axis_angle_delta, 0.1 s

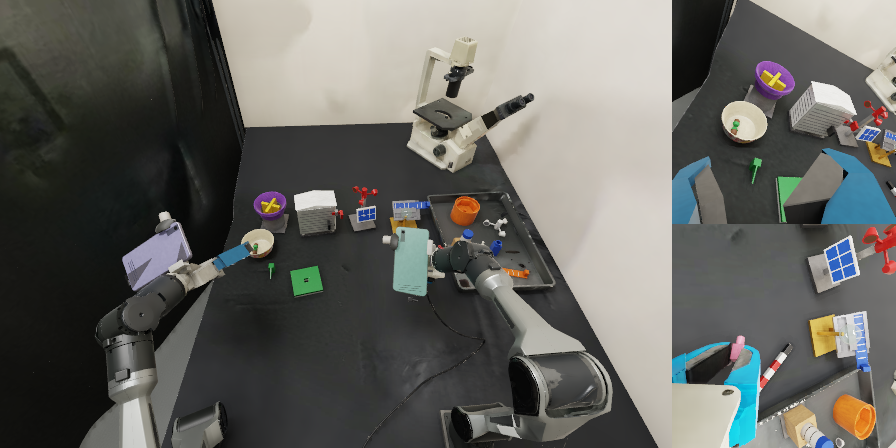R 394 -220 80, 47 17 -87, 88 -19 44, 15. L 331 259 268, 87 -16 -47, 9 -88 46, 126. Camera -112 -6 858, 66 1 -75, 1 -100 -1

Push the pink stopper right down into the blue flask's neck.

right position: 1.1 -3.3 -0.1; rotation: -0.92 -0.13 0.36 9.1; gripper: 0.0
left position: 0.0 0.0 0.0; gripper: 12.6
